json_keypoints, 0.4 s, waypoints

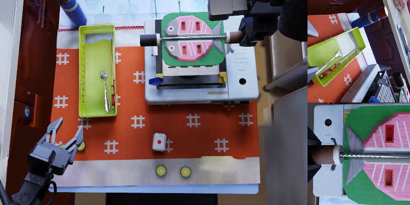R 528 -212 202, 1 1 -100, 100 5 1, 30. L 292 252 150, 84 -22 -50, -36 -91 -20, 49. Camera 230 11 843, 19 2 -98, 1 -100 -2
{"right": {"points": [527.4, -213.9, 322.3, 503.5, -213.4, 202.1, 553.3, -211.1, 202.5]}, "left": {"points": [192.0, 278.6, 209.5, 280.1, 220.6, 142.8, 304.8, 283.5, 156.3]}}

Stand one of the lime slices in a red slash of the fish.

{"right": {"points": [528.2, -213.3, 322.0, 518.6, -211.7, 201.9, 538.6, -210.8, 202.0]}, "left": {"points": [158.1, 255.6, 169.7, 264.6, 220.3, 114.4, 268.7, 290.0, 122.6]}}
